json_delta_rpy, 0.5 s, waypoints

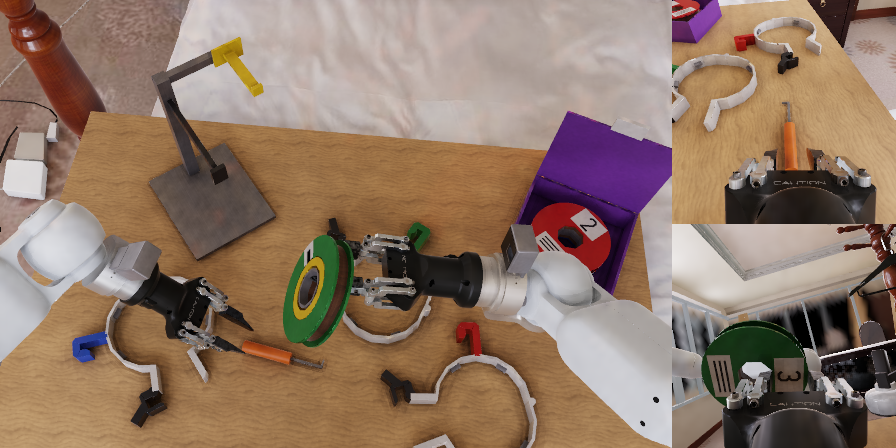R 474 30 372, -14 97 19, 96 18 -23, 43. L 439 144 145, -9 -70 -71, -99 12 0, 36. Camera 154 -41 1076, 47 8 -88, 16 -99 0

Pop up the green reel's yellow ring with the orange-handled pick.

{"right": {"position": {"x": -0.2, "y": 0.0, "z": -0.1}, "rotation": {"roll": 0.0, "pitch": 0.1, "yaw": -0.1}, "grip": 0.00}, "left": {"position": {"x": -1.2, "y": -27.7, "z": -29.2}, "rotation": {"roll": 0.2, "pitch": -0.2, "yaw": 0.1}}}
